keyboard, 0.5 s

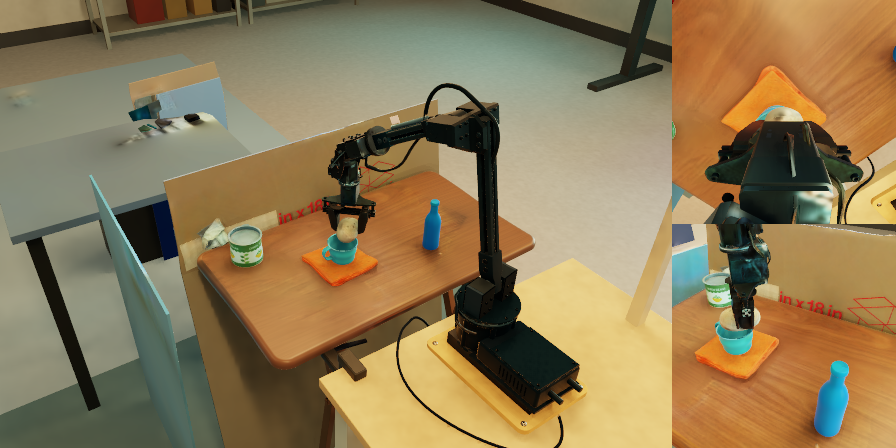R 22 651 922, 1 100 -1, 98 -1 -19, 38. Camera 735, 0 58 82, 100 0 0

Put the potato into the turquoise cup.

> a5 f12 s5 x15
